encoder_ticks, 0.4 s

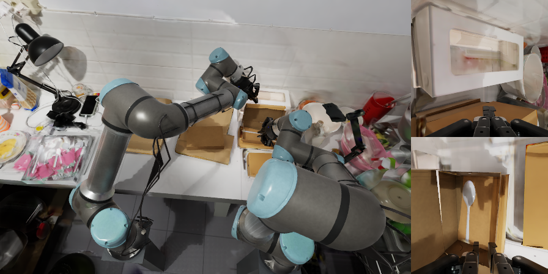R joints 70 -96 136 -149 -69 -106, 482 -236 142, 41 24 -88, -91 6 -41, 16. L joints 52 -51 73 -138 -123 138, 639 -207 208, -4 -67 -75, -5 -74 67, 1. Camera -165 -1 1015, 57 2 -82, 7 -100 2
2844,953,3600,349,1264,844,16,2639,1463,2881,473,647,3615,1

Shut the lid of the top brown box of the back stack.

2832,927,3620,359,1268,832,16,2627,1469,2876,464,653,3600,0
